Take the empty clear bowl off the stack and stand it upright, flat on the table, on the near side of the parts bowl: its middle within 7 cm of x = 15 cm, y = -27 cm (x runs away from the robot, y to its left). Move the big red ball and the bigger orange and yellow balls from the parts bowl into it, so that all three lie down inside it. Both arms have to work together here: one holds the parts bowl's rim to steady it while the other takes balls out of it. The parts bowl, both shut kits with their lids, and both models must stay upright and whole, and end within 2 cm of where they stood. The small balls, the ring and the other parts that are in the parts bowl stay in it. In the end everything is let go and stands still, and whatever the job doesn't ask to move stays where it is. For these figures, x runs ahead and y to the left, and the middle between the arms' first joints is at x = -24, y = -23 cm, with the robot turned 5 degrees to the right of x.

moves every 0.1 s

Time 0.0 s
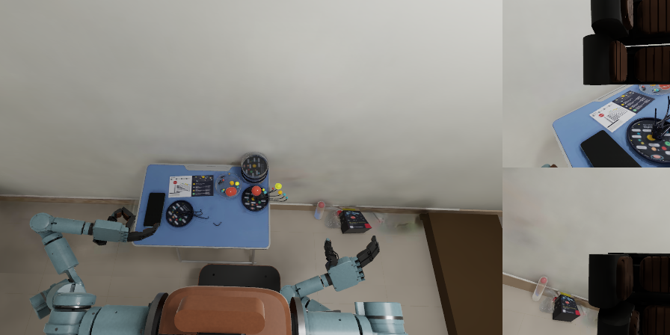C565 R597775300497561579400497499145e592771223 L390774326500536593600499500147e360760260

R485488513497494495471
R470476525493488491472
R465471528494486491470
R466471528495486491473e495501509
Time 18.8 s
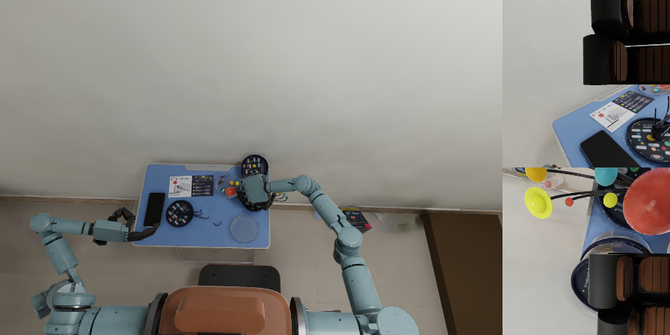C565 R521796362553569550584466457136e587729296 L390774326500536593600499500147e360760260

hold
R499501500
R499502499
R500503499
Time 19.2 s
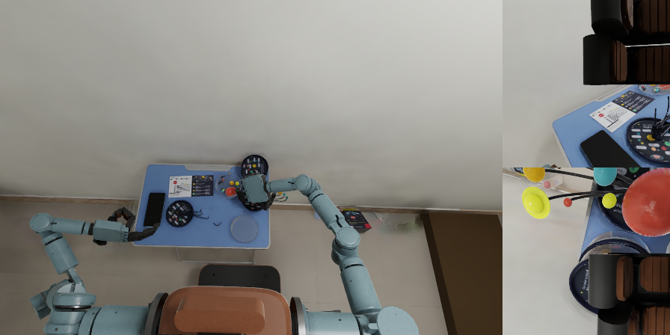C565 R521797362552569549584466458136e585729295 L390774326500536593600499500147e360760260

R500502500
R500502500
R500503500
hold
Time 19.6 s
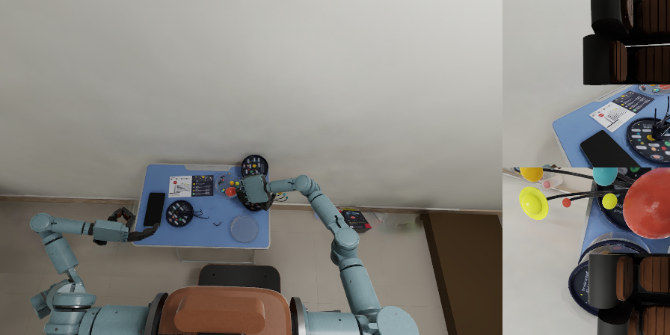C565 R521798362553569549584466458136e584730295 L390774326500536593600499500147e360760260

hold
R500502500
R500503500e496505497
R500500500
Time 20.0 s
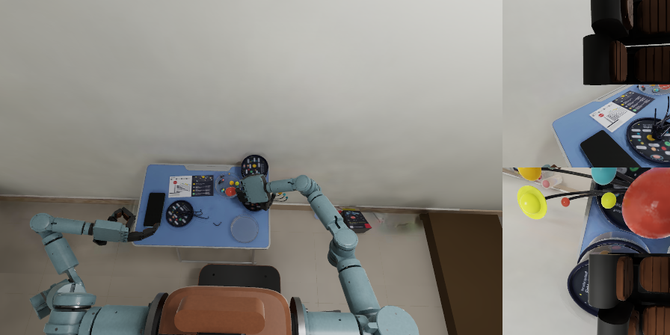C565 R521798362552569550584467458136e583731295 L390774326500536593600499500147e360760260

R500500500
R502501501
R500499500
R500498499
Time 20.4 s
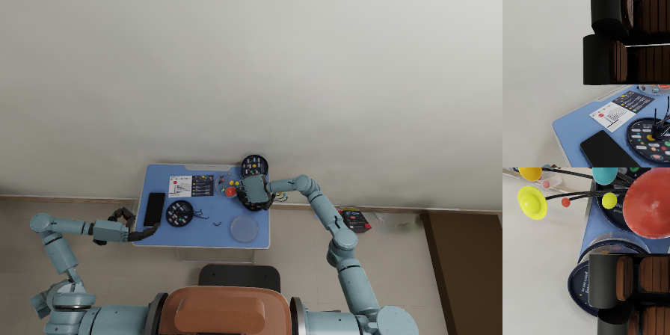C565 R521798362552570549584466458136e583731295 L390774326500536593600499500147e360760260

hold
hold
hold
hold
L513491507496495497500
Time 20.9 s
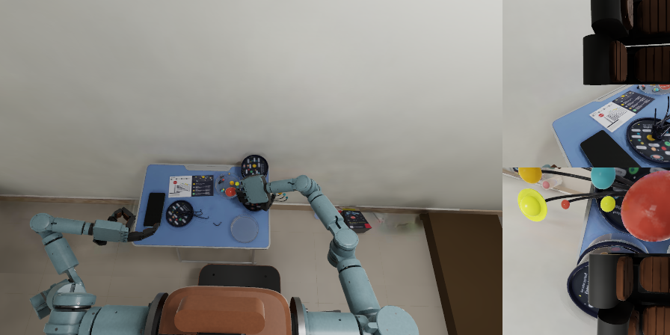C565 R521798362552570549584466458136e584731295 L391774327498538593600499502147e361761261

L527481513492490494500
L531478515492489492500
L531478516493489492500e513504506
L531477516493489493485e512503506
